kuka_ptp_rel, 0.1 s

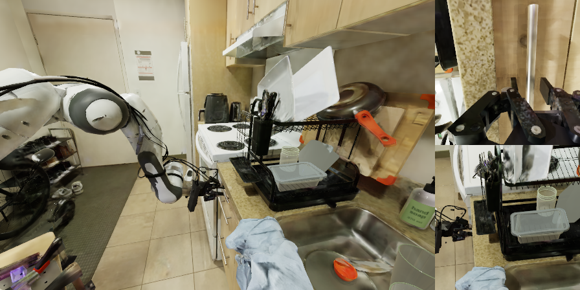R joints 0 54 6 -100 -132 120 70, 753 -69 -83, 77 -59 -25, -19 17 -97, 36. Camera 203 -505 432, 71 61 -35, 66 -75 1

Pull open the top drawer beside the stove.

PTP_REL {A1 0.02, A2 0.02, A3 0.00, A4 0.08, A5 0.11, A6 0.08, A7 -0.20}
GRIP(0.3)
